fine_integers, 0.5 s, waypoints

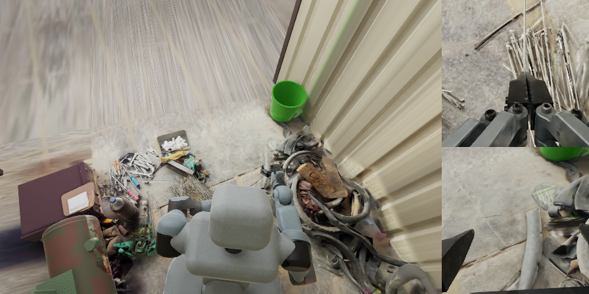R 546 -221 233, 82 10 -57, 14 -99 2, 101. L 357 -80 73, 35 1 -94, 3 -100 0, 2. Camera -122 49 1625, 48 3 -88, 11 -99 2
54620,-22109,23326,-27352,-2088,-14401,10140,35732,-8011,7311,-30892,-496,-5570,164

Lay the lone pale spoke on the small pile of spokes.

54620,-22109,23326,-27352,-2088,-14401,10140,31275,-11541,4545,-30929,-369,-5436,0
